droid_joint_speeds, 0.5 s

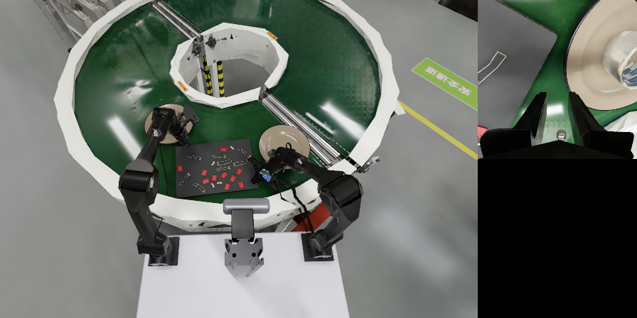R joints 29 99 -56 35 46 50, 255 -67 29, -2 45 -90, 73 62 29, 0. L joints -9 111 -96 0 62 47, 455 233 101, 31 -5 -95, 79 57 23, 22. Camera -138 11 997, 46 -2 -89, -4 -100 0

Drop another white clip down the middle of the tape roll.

[0.00, 0.00, 0.00, 0.00, 0.00, 0.00, 1.00, -0.58, -0.26, 0.48, 0.02, 0.13, -0.02, 0.76]
